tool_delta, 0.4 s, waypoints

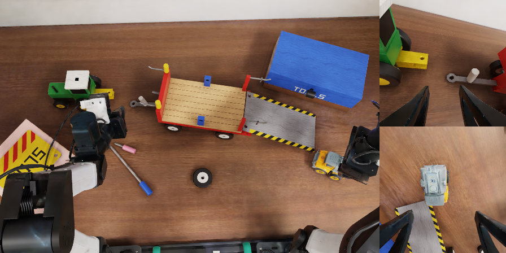R 398 764 205, -1 100 0, -46 0 -89, 80. L -209 821 366, 14 49 86, 97 -25 -1, 40. Camera 898, 0 93 36, 100 0 0

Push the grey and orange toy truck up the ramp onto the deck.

R500483578499500498499 L500500500500500500499
